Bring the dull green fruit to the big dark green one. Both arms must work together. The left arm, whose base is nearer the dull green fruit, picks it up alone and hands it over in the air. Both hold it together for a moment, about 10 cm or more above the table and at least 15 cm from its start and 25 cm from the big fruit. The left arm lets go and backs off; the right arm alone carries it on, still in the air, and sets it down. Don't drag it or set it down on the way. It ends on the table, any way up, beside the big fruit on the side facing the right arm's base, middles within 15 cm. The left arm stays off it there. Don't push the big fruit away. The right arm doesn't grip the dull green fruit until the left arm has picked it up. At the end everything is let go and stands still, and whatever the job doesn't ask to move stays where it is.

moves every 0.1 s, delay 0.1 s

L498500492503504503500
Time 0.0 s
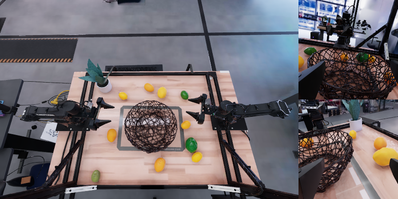C566 R556691325406518529532516593080 L452680308600497493493480402080

L495499485507508505500
L491497475511513508500
L489496470513516510500
L487499463516520513500
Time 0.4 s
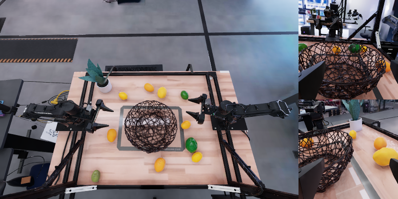C566 R556691325406518529532516593080 L449681301598508480481489402080

L486500460518522514500
L485502458518523514500
L485503460518522514500
L485505460518522514500
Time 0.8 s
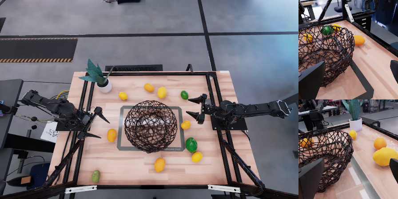C566 R556691325406518529532516593080 L442683283581538455449506414080

L485506460518522514500
L486508461518522514500
L487509461518522514500
L486512462518522514500
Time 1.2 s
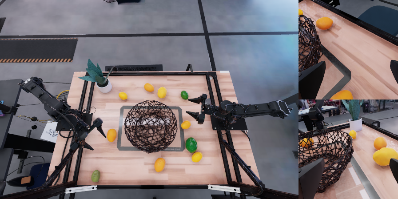C566 R556691325406518529532516593080 L436686270558562447426513434080

L486513462518522514500
L487515463518522515500
L487515463518522515500
L487519465518522514500
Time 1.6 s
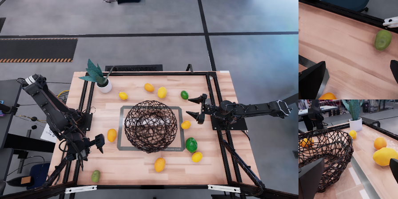C566 R556691325406518529532516593080 L430693256526585454407508463080

L488522467518522514500
L490527469515519512500
L491531470512516510500
L494530477506509506500
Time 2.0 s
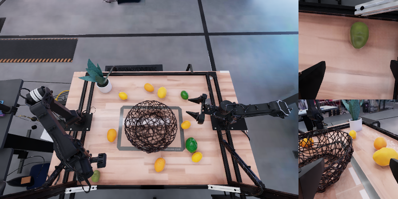C566 R556691325406518529532516593080 L425704244498596473400495492080

L497525483501503502500
L500513491
L500503496
L502498499
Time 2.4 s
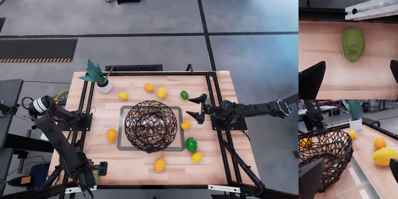C566 R556691325406518529532516593080 L423713239492597477400491496080

L502498499
L502498498
L502498498
L501498499
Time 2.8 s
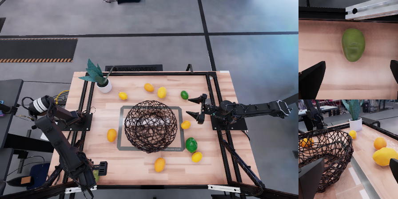C566 R556691325406518529532516593080 L423712238492597477400491496080

hold
hold
L501510496498501500488
L501518492495501500488
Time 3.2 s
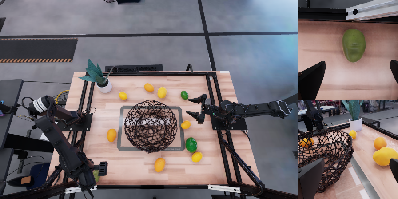C566 R556691325406518529532516593080 L424713238493597476400492496076

L500529489494501500492
L500535487494501500500
L500530489497501500500
L499522492
